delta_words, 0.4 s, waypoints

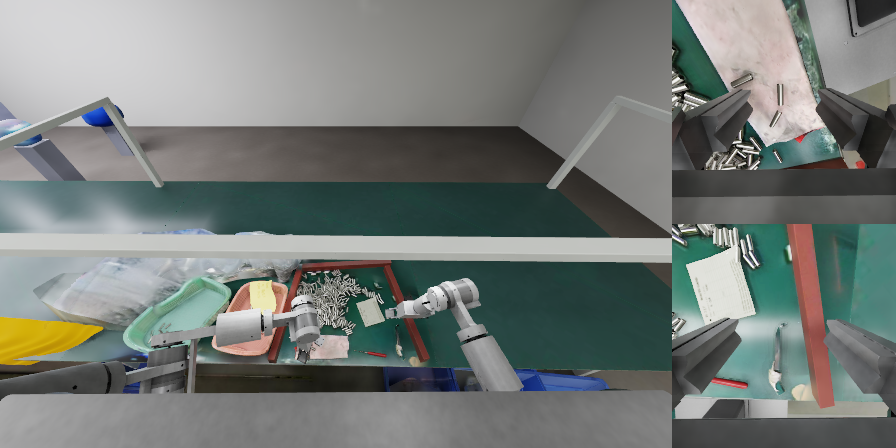R 248 863 381, 0 96 30, 100 0 1, 74. L -97 930 292, -1 100 0, -39 -1 -92, 61. Base. Camera 966, 0 70 72, 100 1 0

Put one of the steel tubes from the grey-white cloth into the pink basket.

R right 0 L left 2 down 10 away 3 tipaway 0 close 13 B500500500
